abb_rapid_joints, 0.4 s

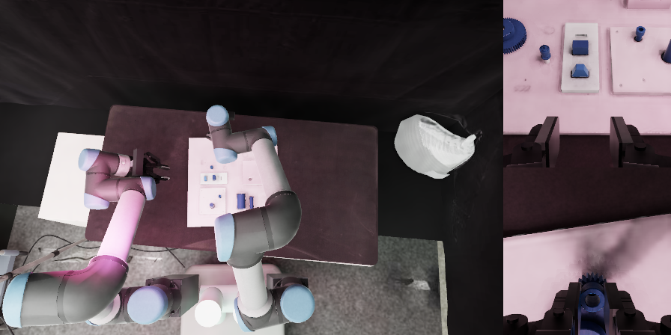R joints -168 -56 90 -124 -90 19, 621 16 48, 0 0 -100, -13 -99 0, 13. L joints -177 -81 121 -128 -135 92, 465 231 157, 1 -71 -71, -100 -2 1, 30. Camera 140 -86 1445, 26 -1 -97, -1 -100 1
T_ROB_R: MoveAbsJ [-168.1,-55.5,90.0,-124.2,-90.1,19.2], vmax, fine, tool0;
T_ROB_R: g_MoveTo 13.4;
T_ROB_L: MoveAbsJ [-177.4,-80.9,120.8,-128.0,-135.0,92.1], vmax, fine, tool0;
T_ROB_L: g_MoveTo 30.0;

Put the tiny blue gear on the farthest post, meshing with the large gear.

T_ROB_R: MoveAbsJ [-168.1,-55.0,90.0,-124.8,-90.1,19.2], vmax, fine, tool0;
T_ROB_R: g_MoveTo 0.3;
T_ROB_L: g_MoveTo 30.3;
